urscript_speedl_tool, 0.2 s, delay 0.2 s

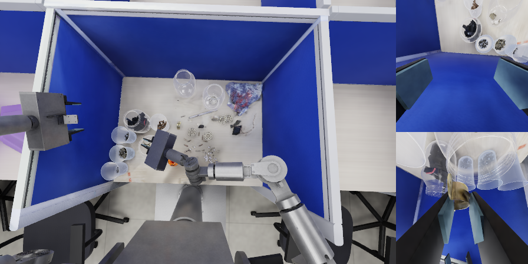R -235 751 39, -75 60 28, -34 2 -94, 20. L -420 561 118, 3 96 29, -1 29 -96, 82. Camera 982, 0 99 12, 100 0 0

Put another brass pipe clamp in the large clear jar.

speedl(in_tool([0.004, 0.002, 0.001, -0.01, 0.00, 0.01]), a=5) # right
rq_move(233) # right
speedl(in_tool([0.000, 0.000, 0.000, 0.00, 0.00, 0.00]), a=5) # left
rq_move(0) # left
